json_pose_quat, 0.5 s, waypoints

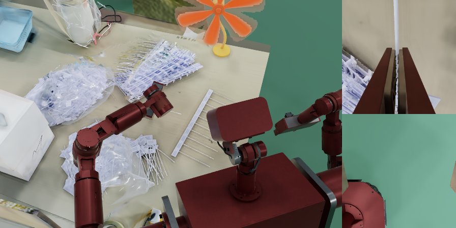R 338 -411 60, 25 2 -97, -2 -100 -3, 74. L 608 79 71, 41 -10 -91, -73 56 -39, 1. Camera -138 226 1161, 52 -16 -84, -29 -96 0
{"right": {"position": [0.338, -0.411, 0.060], "rotation": [0.013, -0.992, 0.013, -0.128], "gripper": 0.074}, "left": {"position": [0.608, 0.079, 0.071], "rotation": [0.163, -0.445, 0.869, -0.142], "gripper": 0.001}}

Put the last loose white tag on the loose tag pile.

{"right": {"rotation": [0.013, -0.991, 0.013, -0.129]}, "left": {"position": [0.488, 0.114, 0.073], "rotation": [0.126, -0.170, 0.971, -0.107], "gripper": 0.000}}
